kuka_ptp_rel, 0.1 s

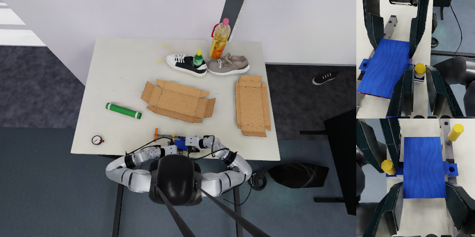R joints -27 -61 30 -39 32 48 47, 193 -49 45, 2 68 -73, 100 -3 0, 46. L joints -16 55 -41 -50 -33 40 -21, 152 -15 50, 14 -84 -52, -99 -14 -4, 14. Camera 14 4 1000, 33 0 -95, 6 -100 2

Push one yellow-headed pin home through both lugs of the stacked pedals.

R: GRIP(0.0)
L: PTP_REL {A1 -0.09, A2 -0.02, A3 0.00, A4 -0.03, A5 0.00, A6 0.13, A7 -0.01}
L: GRIP(11.9)
